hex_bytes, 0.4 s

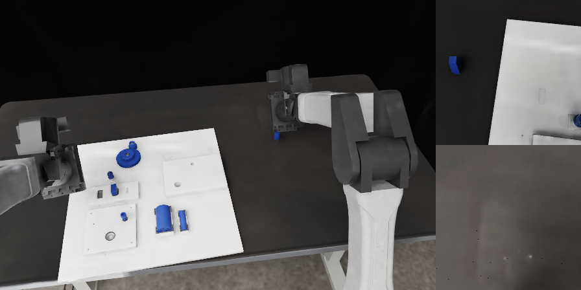R 162 670 684, -10 71 70, 99 1 13, 13. L -331 637 460, -19 76 62, 96 0 29, 34. Camera 707, 0 73 68, 100 1 0

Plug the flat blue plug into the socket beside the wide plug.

800800800800800800FFF86E53F9238827A77868A8
